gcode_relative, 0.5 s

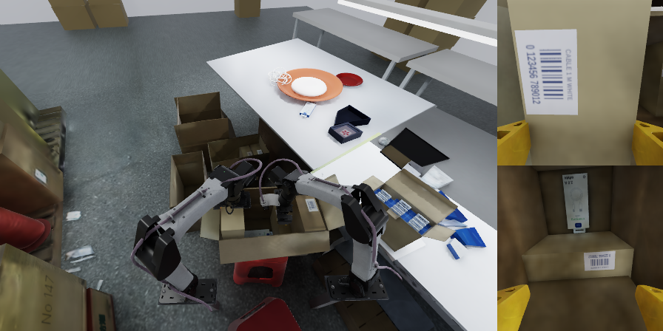R 295 -59 51, 0 16 -99, 100 1 0, 93. L 271 142 166, 24 9 -97, 7 -99 -8, 81. Camera -111 65 869, 63 1 -77, -2 -100 -3

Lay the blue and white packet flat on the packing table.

T1 G91 G1 X-3.1 Y27.8 Z-66.0 A-1.3 B-0.2 C0.4 S94.0
T2 G91 G1 X-1.5 Y-0.3 Z0.9 A-0.1 B0.1 C-0.1 S75.8
